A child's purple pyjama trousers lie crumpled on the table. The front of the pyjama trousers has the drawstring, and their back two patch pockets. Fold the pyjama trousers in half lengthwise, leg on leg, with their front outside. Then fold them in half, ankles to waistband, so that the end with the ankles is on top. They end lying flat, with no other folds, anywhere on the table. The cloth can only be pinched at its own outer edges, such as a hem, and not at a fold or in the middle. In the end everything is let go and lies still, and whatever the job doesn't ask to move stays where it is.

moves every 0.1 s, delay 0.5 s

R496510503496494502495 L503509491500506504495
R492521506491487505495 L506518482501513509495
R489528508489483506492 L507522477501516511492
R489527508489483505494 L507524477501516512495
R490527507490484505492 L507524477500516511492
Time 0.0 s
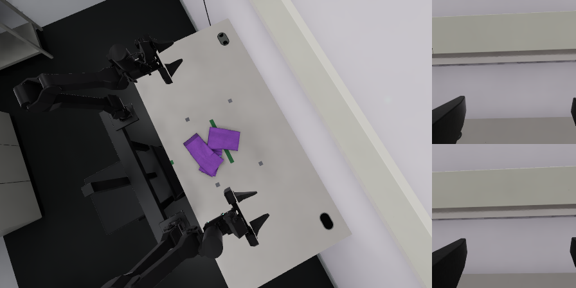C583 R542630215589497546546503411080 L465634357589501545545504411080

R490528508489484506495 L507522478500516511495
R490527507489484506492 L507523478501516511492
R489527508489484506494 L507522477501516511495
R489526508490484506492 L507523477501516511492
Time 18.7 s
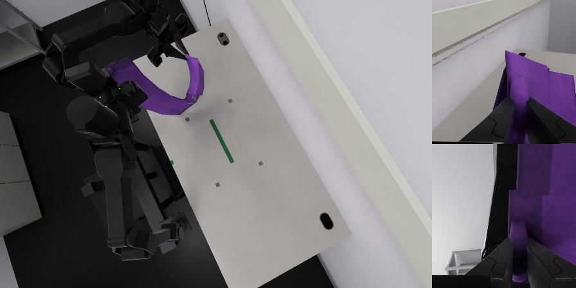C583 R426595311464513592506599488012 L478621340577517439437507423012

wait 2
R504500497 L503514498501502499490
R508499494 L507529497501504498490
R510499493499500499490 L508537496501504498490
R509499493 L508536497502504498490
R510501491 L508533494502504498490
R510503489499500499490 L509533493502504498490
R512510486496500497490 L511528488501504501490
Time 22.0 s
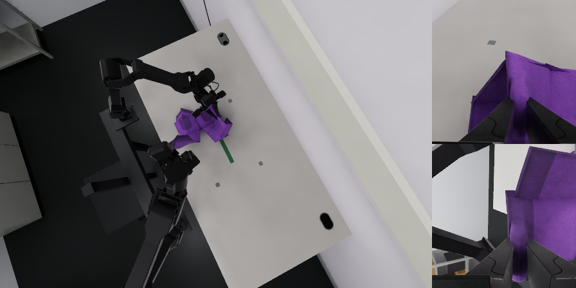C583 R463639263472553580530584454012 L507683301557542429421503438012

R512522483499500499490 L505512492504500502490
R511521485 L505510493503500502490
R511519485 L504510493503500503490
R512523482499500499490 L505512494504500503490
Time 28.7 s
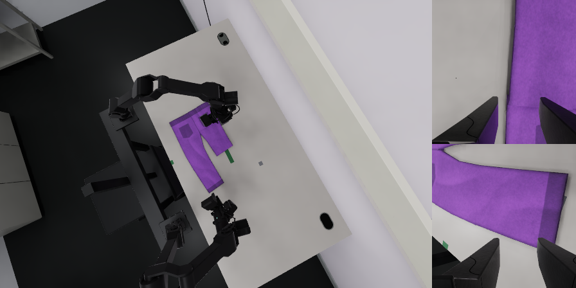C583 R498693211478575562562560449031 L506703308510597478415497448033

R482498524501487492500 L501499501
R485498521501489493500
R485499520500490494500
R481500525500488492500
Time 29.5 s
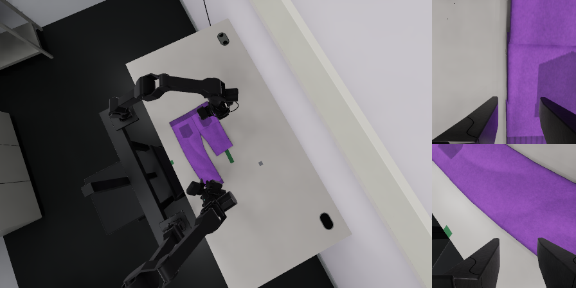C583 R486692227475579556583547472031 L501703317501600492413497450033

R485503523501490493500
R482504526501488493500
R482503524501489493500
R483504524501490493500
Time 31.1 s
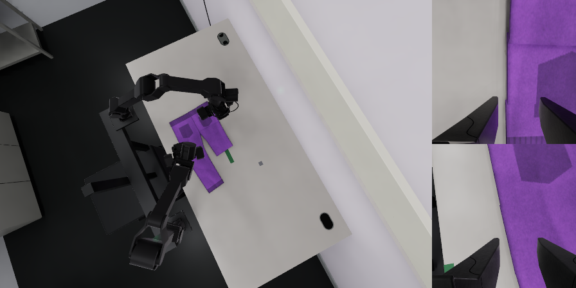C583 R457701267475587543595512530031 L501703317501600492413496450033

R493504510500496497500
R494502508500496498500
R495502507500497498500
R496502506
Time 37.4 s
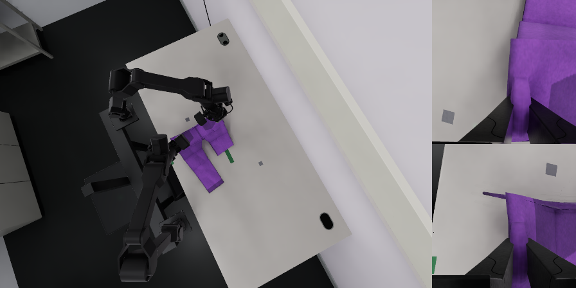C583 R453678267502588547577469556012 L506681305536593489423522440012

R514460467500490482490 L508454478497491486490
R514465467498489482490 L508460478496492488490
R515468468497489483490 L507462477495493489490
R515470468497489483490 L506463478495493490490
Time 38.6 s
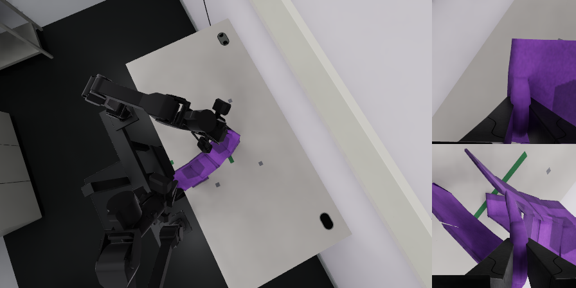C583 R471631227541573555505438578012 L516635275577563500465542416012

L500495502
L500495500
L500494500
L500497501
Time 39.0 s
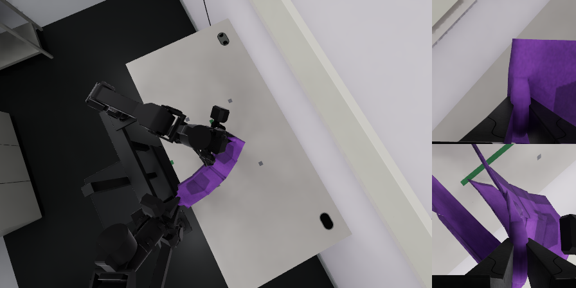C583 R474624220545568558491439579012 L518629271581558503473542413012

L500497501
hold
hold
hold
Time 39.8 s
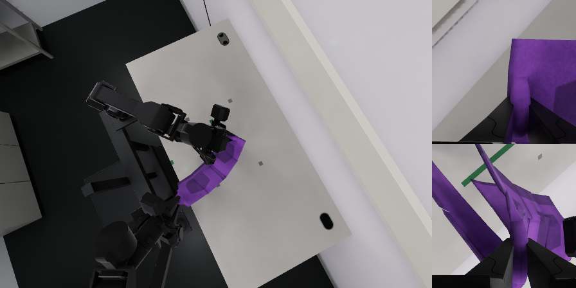C583 R474625220545568557491439579012 L518628271582557502473541413012

hold
hold
hold
hold
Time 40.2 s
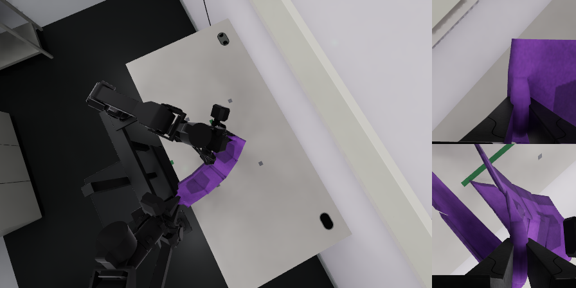C583 R474625220545568557491439579012 L518628271582557502473541413012

hold
hold
hold
hold
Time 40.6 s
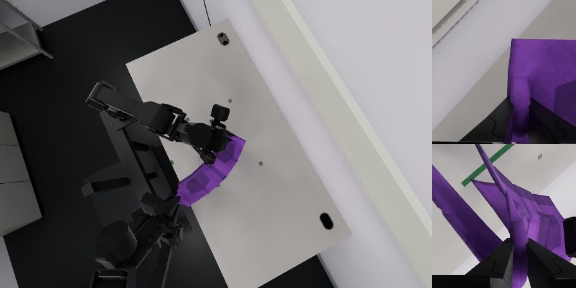C583 R474625220545568557491439579012 L518628271582557502473541413012

hold
hold
hold
hold
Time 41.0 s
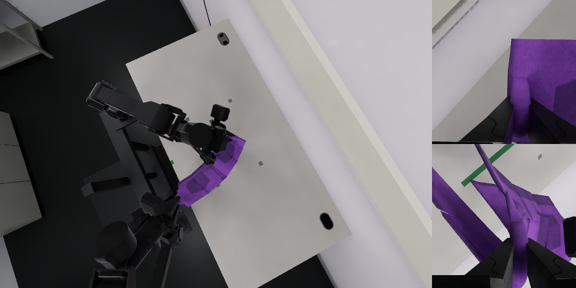C583 R474625220545568557491439579012 L518628271582557502473541413012

hold
hold
hold
hold
hold
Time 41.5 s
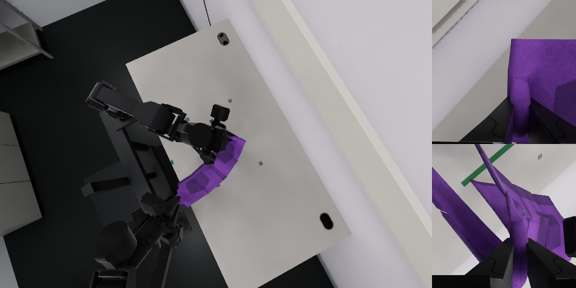C583 R474625220545568557491439579012 L518628271582557502473541413012

hold
hold
hold
hold
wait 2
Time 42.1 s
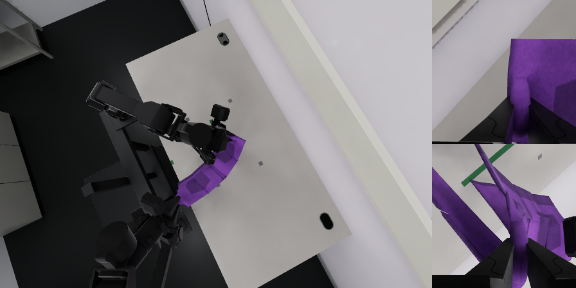C583 R474625220545568557491439579012 L518628271582557502473541413012

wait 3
R496508510500502504490 L497508508502502503490
R491514520502505509490 L494514516504504507490
R488518525503507511490 L493520521505504509490
R488518525502507510490 L493519521504504509490
R488518525502506510490 L493519520504504508490
R488517525503506510490 L492519519504505508490
R487518525503506511490 L492520520505505509490
R487517525503506510490 L493519521505505509490
R488518525502506510490 L493520522505504509490
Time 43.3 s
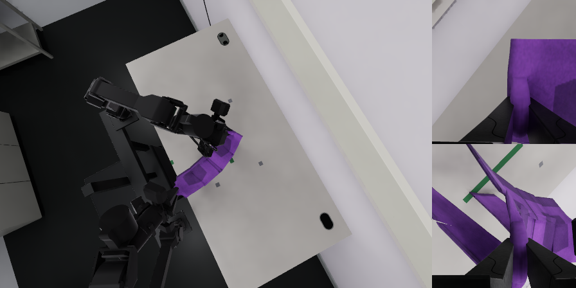C583 R470631229541572556505437578012 L515634278576565502465543417012

R488519526502506511490 L492521521504504509490
R489520526502505512490 L492520522505504508490
R488521526501505513490 L492521523506503508490
R488521527501505513490 L492522523506503508490
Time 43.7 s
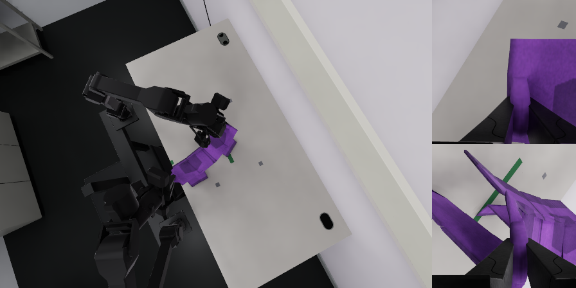C583 R465638238535576555521437574012 L512641286567574501454542422012

R488520527502505513490 L493522525505503508490
R488521527502504513490 L493523524505503509490
R488522527501504512490 L492523524505503509490
R488521528501505512490 L492523524505503508490
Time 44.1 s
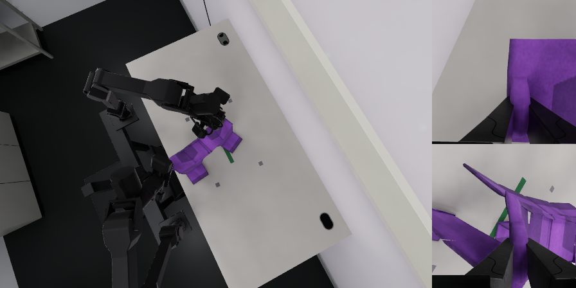C583 R460647249527580554536439571012 L508649295558581502445541427012

R487521527501505513490 L492523524506503508490
R488520528501505513490 L492524523506503509490
R488521527501504513490 L492523524506503509490
R488522528504503515490 L492524524507503510490
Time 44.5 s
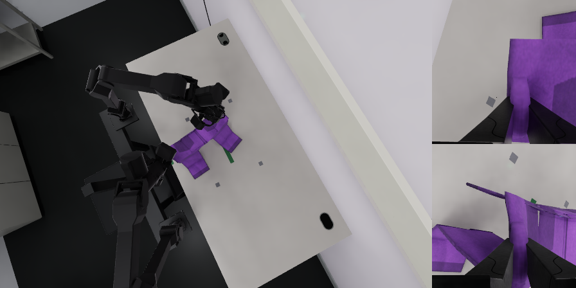C583 R455657261516583554552447567012 L505658306548588506437539433012

R489522528506502517490 L492525524509502511490
R489524528507501518490 L492525523511501512490
R489524527507500518490 L493525523512501513490
R492515516504500511490 L496516515508501508490
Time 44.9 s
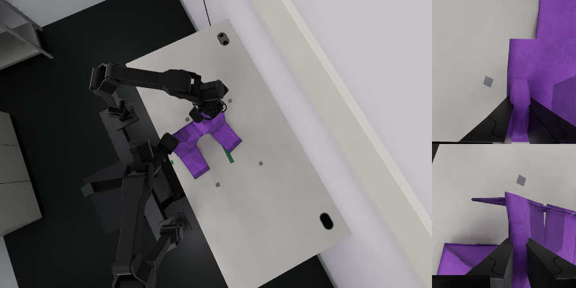C583 R450666271504584554566456562012 L502667315538592511430536439012

R493514516504500511490 L496514515507501508490
R491518523507500515490 L493520519509501511490
R493514517505500511490 L495515514507501508490
R493514517505501511490 L495516514507501508490
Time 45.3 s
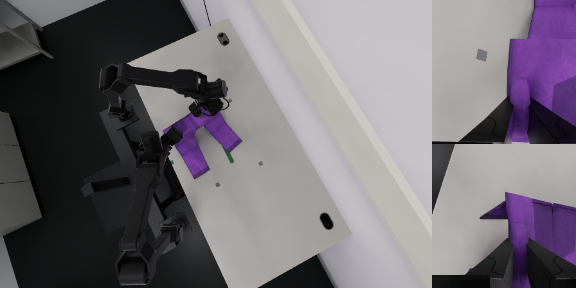C583 R446675282486578562576468557012 L498677324523595523423532445012

R492519522506501514490 L495519519510501510490
R494514517505500511490 L495516515508501508490
R492513517505499511490 L494515516508501508490
R490516523508498514490 L492518520510501510490
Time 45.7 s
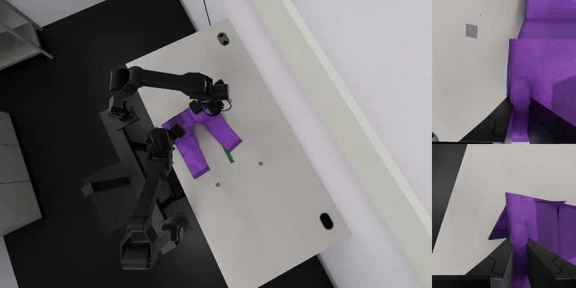C583 R443680288475570567581477554012 L496682329513594532418528450012

R493513517505498511490 L494514514508501508490
R493512517506498511490 L493514516509501507490
R490515524509497513490 L492517521512501508490
R493512517507498510490 L493512516509501506490
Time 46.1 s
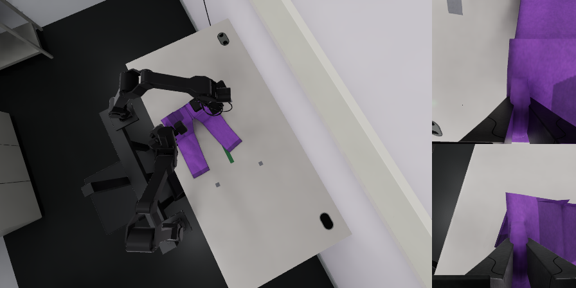C583 R440687294467563570583485553012 L495688335505591540415525454012

R494511515506498510490 L494513514509501507490
R493515518508497512490 L494515515511501507490
R499519504503497507490 L500519504506501504490
R508519488497499500490 L507521488498500499490
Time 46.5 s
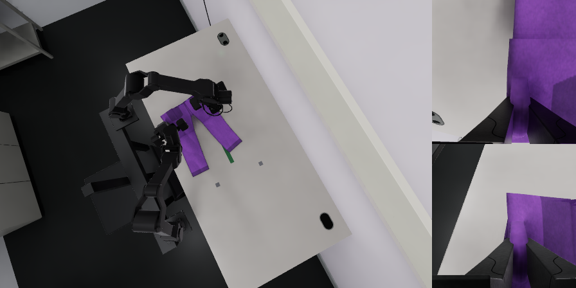C583 R436694303454547575584495554012 L492694342495584553411521459012

R511518481494500495490 L512519481492499496490
R511520480491500494490 L511518479489498496490
R509517484489500492490 L508517485486497496490
R508516487486500490490 L506516487483496497490
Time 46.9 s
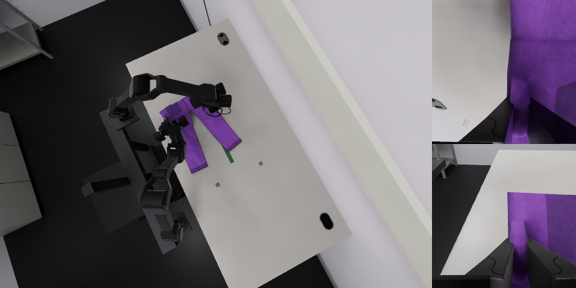C583 R434699308446534577583503556012 L489701347489577563409518462012

R507515490485500490490 L505515489481495497490
R507513491486500490490 L505515491481495497490
R504512494486500490490 L503513493480497497490
R504511498485501490490 L501511498480497497490
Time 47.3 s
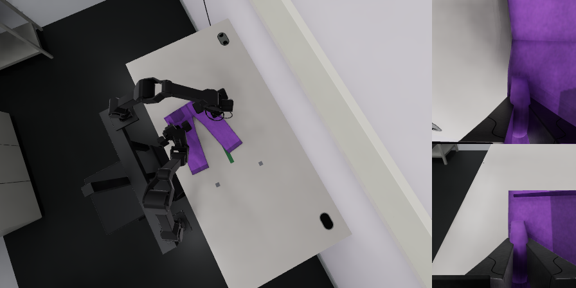C583 R439707299451551570583502556012 L494708338493587548412517456012

R501509500485500490490 L500511499480498497490
R500509500485500490490 L500510499481498496490
R496508507487500491490 L495508506484499497490
R493506515490500493490 L490507514487499498490
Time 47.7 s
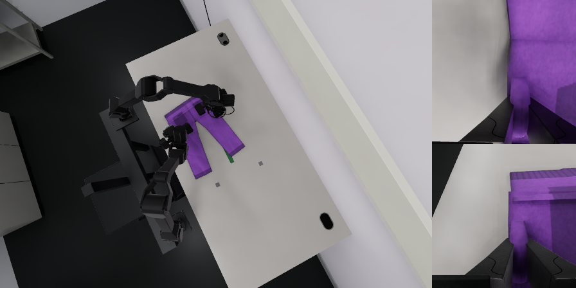C583 R441712296459571558583502556012 L495714335494597523415507447012

R488502524494500496490 L485505523492499498490
R485501528497500498490 L483503528496500499490
R487500524 L485502523
R490500519499500499490 L488501519499500499490
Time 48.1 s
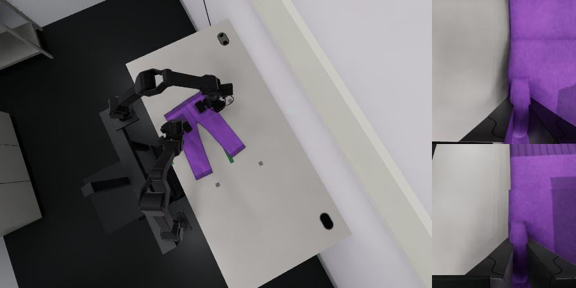C583 R441716298469585543583502556012 L495717337499600499417498444012

R491501516 L490501517
R492500515499500499490 L491501514498500499490
R493501512 L492501512
R495499510 L494500509
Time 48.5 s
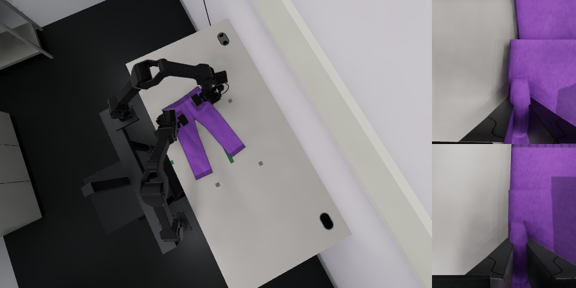C583 R435717307472588539583502556012 L489718346500600493417496444012

R496500508499500500490 L495500508
R497501505 L497500505
R500501501 L499502500
R503503498 L501502496
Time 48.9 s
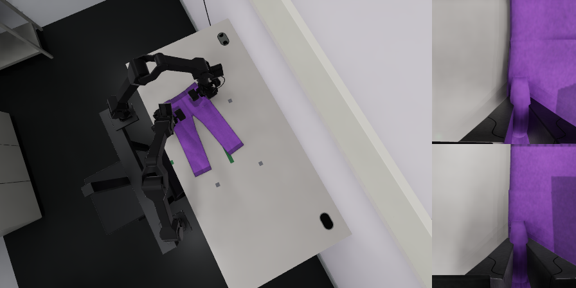C583 R432717312473589538582501557012 L486718351502600491417496444012

R505503496 L501503494
R504502496 L500502495
R502499499 L499501498
R501498500 L500499499
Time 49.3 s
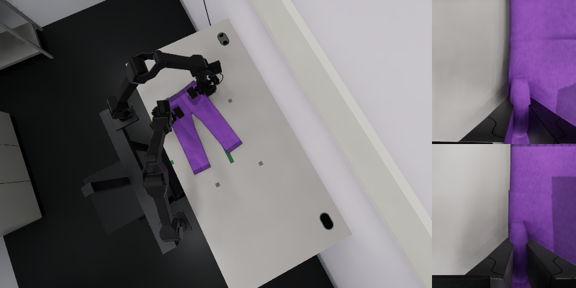C583 R431717314473589537582502557012 L485718353502600491417496444012

hold
hold
hold
hold
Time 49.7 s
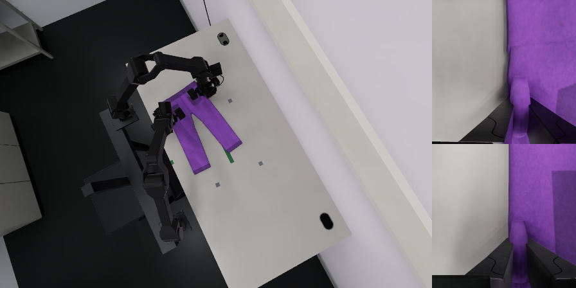C583 R433718313473589537583502556012 L485718351502600491417496444012

hold
hold
hold
R500499500500500500522 L500500500500500500522
R499500500500500500522 L500500501500500500522
R500501500500500500518 L500500500500500500518
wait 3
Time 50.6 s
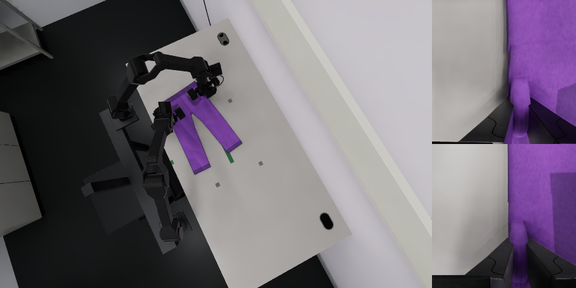C583 R433717313473589537583502556014 L485718351502600491417496444015

hold
R509488498 L500487500
R519475495500500499500 L500474499501500501500
R530478494501500498500 L500478500
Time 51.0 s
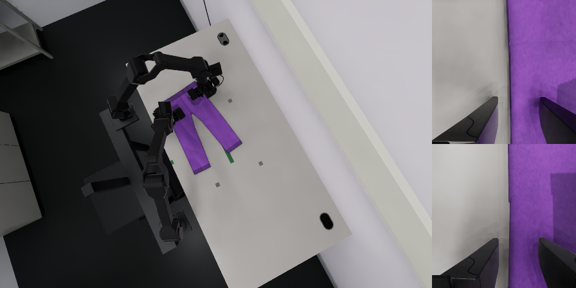C583 R433717313473589537583502556032 L485718351502600491417496444033

R535490493501500498500 L500491500502500501500
R536499492501500498500 L500499500
R535498491501499498500 L500498500502500501500
R535496492502499498500 L499498500502499502500
R535497492 L500497500
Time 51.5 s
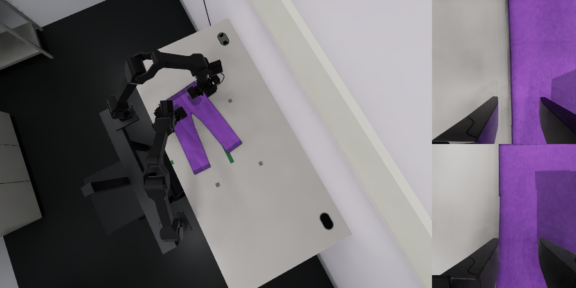C583 R439710312474589538583501556032 L485711351501600491417496444033

R536497492501500498500 L500498500502500502500
R536497492 L501497500
R536497492502500498500 L500497500502500502500
R537498491 L500498500
